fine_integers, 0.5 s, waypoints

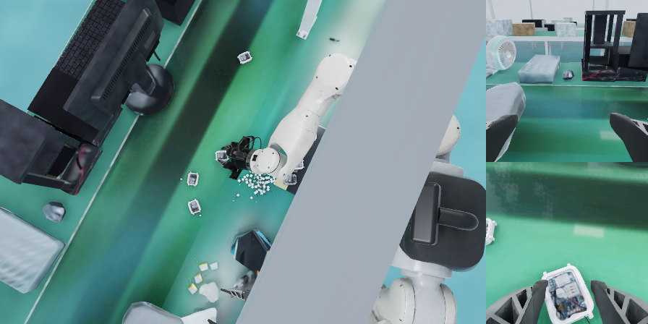R 523 -151 20, 71 -14 -69, -18 -98 1, 41. L 459 299 255, 92 -28 -26, -29 -96 0, 82. Camera 427 61 1336, 2 -15 -99, -99 -13 0
52252,-15087,1995,28085,-2525,11986,4112,45923,29857,25517,23372,-3408,17892,8240

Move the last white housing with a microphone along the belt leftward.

52217,-15084,1208,28150,-2466,11999,5375,45923,29857,25518,23372,-3408,17892,8240
